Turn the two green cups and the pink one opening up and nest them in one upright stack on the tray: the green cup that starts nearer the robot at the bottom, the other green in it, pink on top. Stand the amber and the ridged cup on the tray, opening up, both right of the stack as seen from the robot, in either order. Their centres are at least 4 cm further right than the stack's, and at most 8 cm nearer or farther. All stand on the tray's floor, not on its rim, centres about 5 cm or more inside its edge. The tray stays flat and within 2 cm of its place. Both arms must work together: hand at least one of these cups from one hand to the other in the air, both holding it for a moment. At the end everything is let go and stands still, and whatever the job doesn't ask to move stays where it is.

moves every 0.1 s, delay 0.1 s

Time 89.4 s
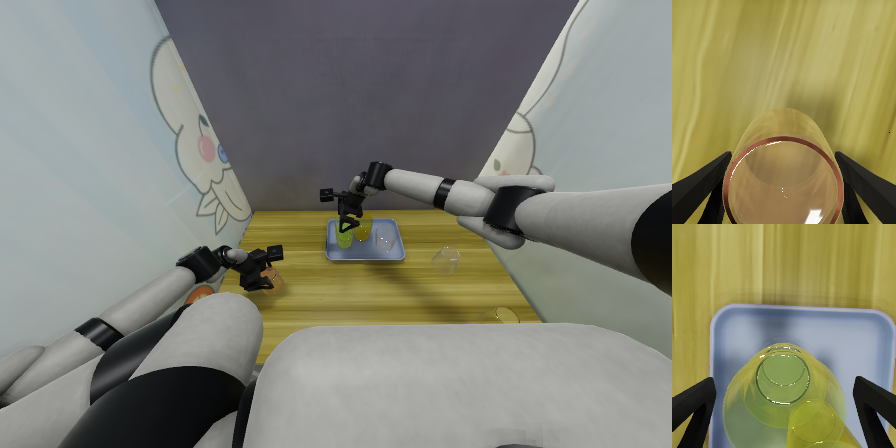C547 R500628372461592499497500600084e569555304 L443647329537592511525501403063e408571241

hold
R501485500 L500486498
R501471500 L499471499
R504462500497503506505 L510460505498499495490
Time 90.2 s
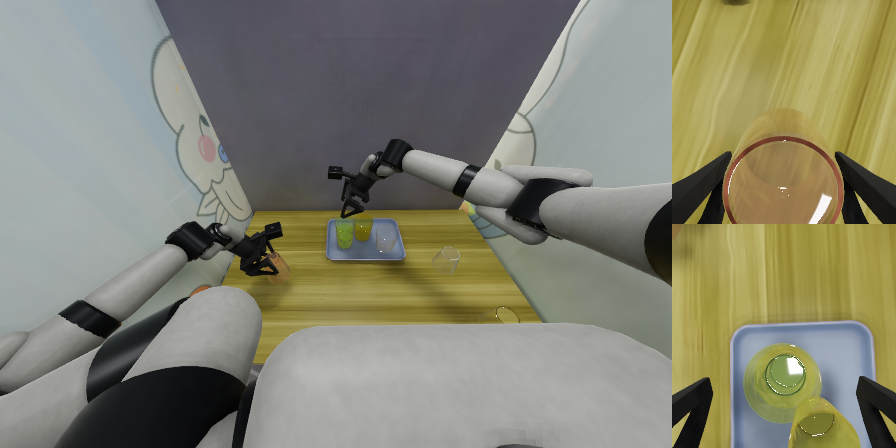C547 R503612374443582497507509599089e577553302 L453629333554584504531485406063e408569245

R523495498484514526500 L543457542494489474490
R521491499485513526500 L545463539493490473490
R520490499485513526500 L547468536493491472490
R520491499485513526500 L547473534492491472490
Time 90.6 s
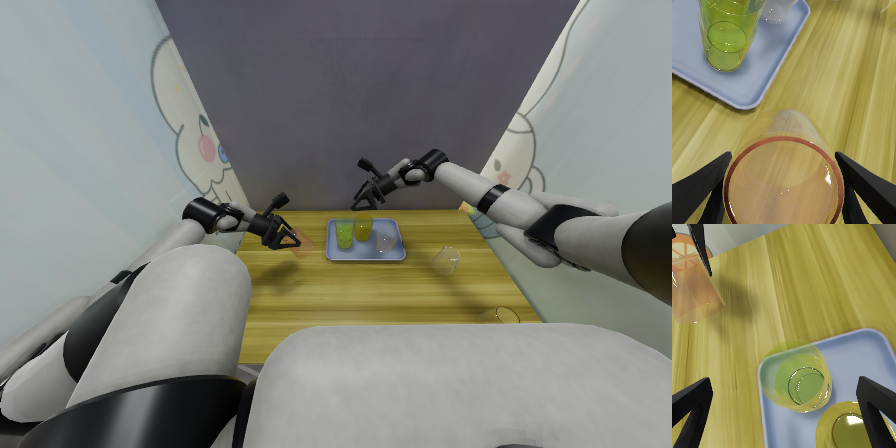C547 R512608375416554497519535592089e586562296 L470617347580559506536460415063e414576258

R520491500485513526500 L548476534491491472490
R521491500485513526500 L547476535492490472490
R522491501485513526500 L548476534492490472490
R523493501485514525500e503528480 L548477533491491472490
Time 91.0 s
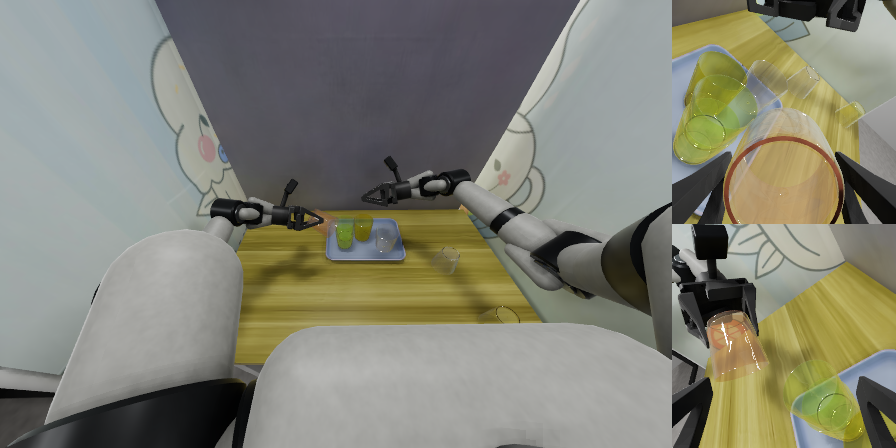C547 R519602376402520507518559579089e590571289 L487609360596525514527437427063e428588268

R522493501485514526500e501530479 L548477533491491472490
R518493500486512524500 L544477530492491474490
R515493500488510521500 L540479527493492477490
R511491501492508516500 L527484521495494483490
